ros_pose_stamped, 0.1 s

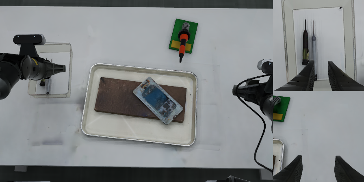R 265 -346 224, 66 -10 -74, -15 -99 0, 43. L 365 255 107, 38 -1 -93, 1 -100 1, 17. Camera -4 -27 904, 35 0 -94, -1 -100 0
right_pose: {position: {x: 0.2646, y: -0.3460, z: 0.2244}, orientation: {x: 0.930, y: -0.070, z: 0.359, w: 0.027}}
right_gripper: {position: 0.0430}
left_pose: {position: {x: 0.3652, y: 0.2554, z: 0.1070}, orientation: {x: 0.981, y: 0.007, z: 0.193, w: 0.005}}
left_gripper: {position: 0.0175}

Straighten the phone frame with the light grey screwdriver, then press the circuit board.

right_pose: {position: {x: 0.2645, y: -0.3463, z: 0.2244}, orientation: {x: 0.930, y: -0.071, z: 0.359, w: 0.027}}
right_gripper: {position: 0.0417}
left_pose: {position: {x: 0.3679, y: 0.2617, z: 0.0878}, orientation: {x: 0.981, y: 0.001, z: 0.196, w: 0.002}}
left_gripper: {position: 0.0180}
